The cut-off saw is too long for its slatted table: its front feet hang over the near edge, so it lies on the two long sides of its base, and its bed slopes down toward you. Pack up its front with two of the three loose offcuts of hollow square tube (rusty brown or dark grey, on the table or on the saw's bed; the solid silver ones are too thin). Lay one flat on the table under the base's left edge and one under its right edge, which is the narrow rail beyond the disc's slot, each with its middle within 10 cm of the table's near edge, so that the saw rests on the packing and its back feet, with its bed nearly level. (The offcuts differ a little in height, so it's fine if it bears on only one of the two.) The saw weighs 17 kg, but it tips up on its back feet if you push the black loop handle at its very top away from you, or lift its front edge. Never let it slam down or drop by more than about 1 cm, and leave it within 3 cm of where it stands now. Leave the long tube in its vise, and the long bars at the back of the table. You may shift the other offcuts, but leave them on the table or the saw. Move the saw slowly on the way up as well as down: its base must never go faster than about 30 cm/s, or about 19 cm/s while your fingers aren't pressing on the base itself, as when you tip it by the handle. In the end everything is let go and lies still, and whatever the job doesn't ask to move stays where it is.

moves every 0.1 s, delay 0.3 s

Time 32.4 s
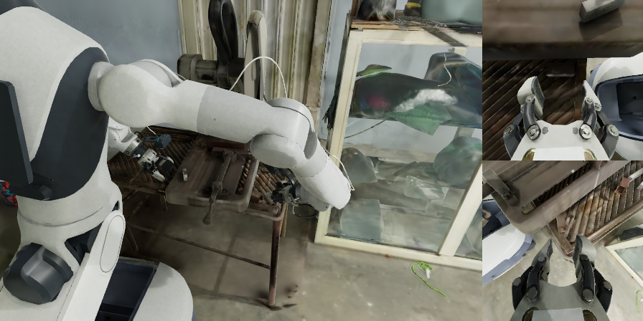C533 R522665460448553566579501561039e516570387 L427677502574566485480501402074e323587484

hold
hold
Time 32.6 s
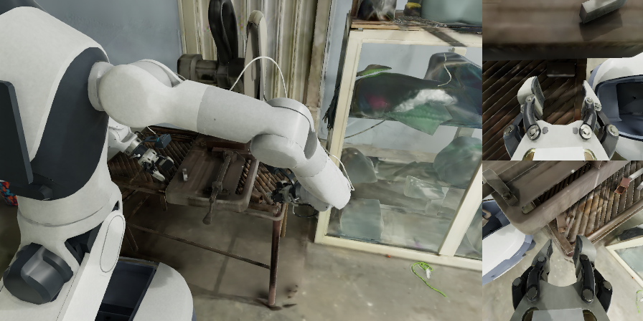C533 R522665460448553566579501561039e516570387 L427677502574566485480501402074e323587484

hold
hold
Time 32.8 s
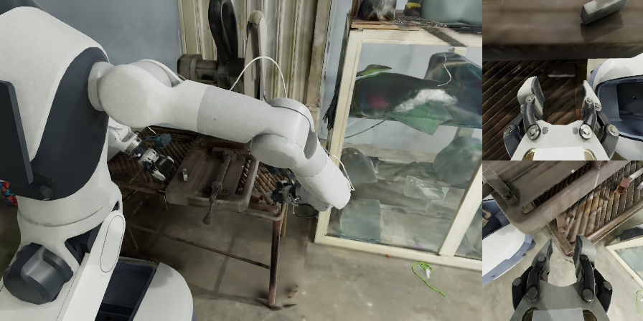C533 R522665460448553566579501561039e516570387 L427677503574566486480501402074e323587484

L500502500500500500460
L500504500500500500460
L500507499500500500465
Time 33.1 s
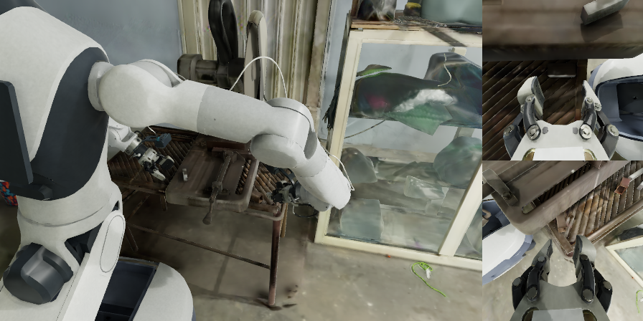C533 R522665460448553566579501561039e516570387 L427677503574566486480501402074e323587484

L500509497500501501484
L504509496500501501494
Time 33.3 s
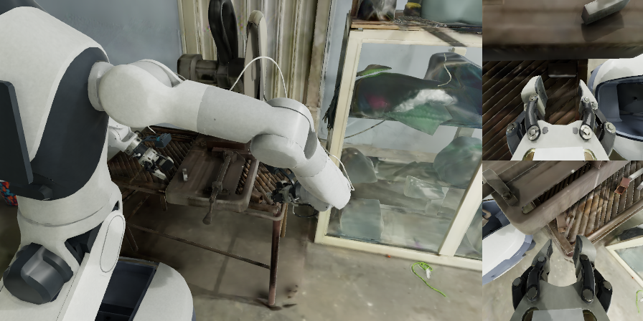C533 R522665460448553566579501561039e516570387 L427677504574565486481501402043e324587484

L508508496
L510506495
